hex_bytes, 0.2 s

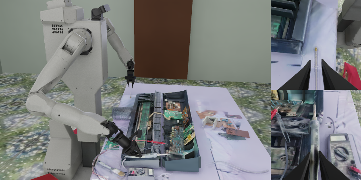R 22 810 1226, 73 68 -2, -2 0 -100, 20. L -42 802 2276, 2 79 -61, -100 0 -2, 24. Camera 891, 0 34 94, 100 0 0

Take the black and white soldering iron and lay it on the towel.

8E98047267FD8087FDFFF800800800800800800B74
